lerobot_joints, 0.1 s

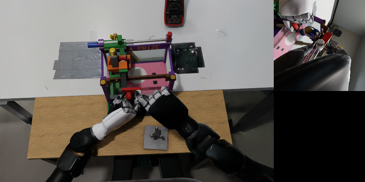R joints -34 -32 41 -19 -73 6 -14, 422 -7 219, 70 63 -35, -1 50 87, 30, tips -6 86 169, -6 140 177, -16 97 119, -34 98 119, -51 98 109. L joints -27 18 -31 13 142 20 39, 482 32 107, 97 -22 9, -23 -89 38, 18, tips -14 97 169, -14 142 176, 1 103 122, 22 107 121, 38 110 118. Camera 149 -7 872, 40 1 -92, -3 -100 -3
{"right_j1.pos": -34.1, "right_j2.pos": -31.5, "right_j3.pos": 41.5, "right_j4.pos": -19.0, "right_j5.pos": -73.4, "right_j6.pos": 6.4, "right_j7.pos": -14.0, "right_grip.pos": 32, "right_thumb_x.pos": -5.7, "right_thumb_y.pos": 86.1, "right_thumb_z.pos": 168.8, "right_index_x.pos": -5.8, "right_index_y.pos": 139.7, "right_index_z.pos": 177.2, "right_middle_x.pos": -16.3, "right_middle_y.pos": 96.5, "right_middle_z.pos": 119.3, "right_ring_x.pos": -34.0, "right_ring_y.pos": 97.6, "right_ring_z.pos": 119.1, "right_little_x.pos": -50.8, "right_little_y.pos": 97.8, "right_little_z.pos": 108.7, "left_j1.pos": -27.4, "left_j2.pos": 18.2, "left_j3.pos": -30.9, "left_j4.pos": 13.3, "left_j5.pos": 141.6, "left_j6.pos": 19.6, "left_j7.pos": 39.4, "left_grip.pos": 19, "left_thumb_x.pos": -13.5, "left_thumb_y.pos": 97.3, "left_thumb_z.pos": 168.6, "left_index_x.pos": -14.4, "left_index_y.pos": 142.4, "left_index_z.pos": 176.0, "left_middle_x.pos": 1.1, "left_middle_y.pos": 103.1, "left_middle_z.pos": 121.6, "left_ring_x.pos": 21.8, "left_ring_y.pos": 106.8, "left_ring_z.pos": 120.8, "left_little_x.pos": 37.6, "left_little_y.pos": 109.9, "left_little_z.pos": 117.7}

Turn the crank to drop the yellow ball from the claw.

{"right_j1.pos": -34.5, "right_j2.pos": -31.5, "right_j3.pos": 41.8, "right_j4.pos": -18.3, "right_j5.pos": -72.9, "right_j6.pos": 5.6, "right_j7.pos": -14.8, "right_grip.pos": 38, "right_thumb_x.pos": -5.7, "right_thumb_y.pos": 86.8, "right_thumb_z.pos": 168.7, "right_index_x.pos": -5.8, "right_index_y.pos": 138.9, "right_index_z.pos": 177.0, "right_middle_x.pos": -16.3, "right_middle_y.pos": 96.6, "right_middle_z.pos": 119.3, "right_ring_x.pos": -33.9, "right_ring_y.pos": 97.6, "right_ring_z.pos": 119.0, "right_little_x.pos": -50.8, "right_little_y.pos": 97.8, "right_little_z.pos": 108.7, "left_j1.pos": -27.0, "left_j2.pos": 17.6, "left_j3.pos": -31.2, "left_j4.pos": 13.3, "left_j5.pos": 142.4, "left_j6.pos": 19.9, "left_j7.pos": 39.2, "left_grip.pos": 24, "left_thumb_x.pos": -13.6, "left_thumb_y.pos": 97.2, "left_thumb_z.pos": 168.6, "left_index_x.pos": -14.4, "left_index_y.pos": 142.1, "left_index_z.pos": 175.9, "left_middle_x.pos": 1.1, "left_middle_y.pos": 103.1, "left_middle_z.pos": 121.5, "left_ring_x.pos": 21.8, "left_ring_y.pos": 106.8, "left_ring_z.pos": 120.8, "left_little_x.pos": 37.6, "left_little_y.pos": 109.9, "left_little_z.pos": 117.7}
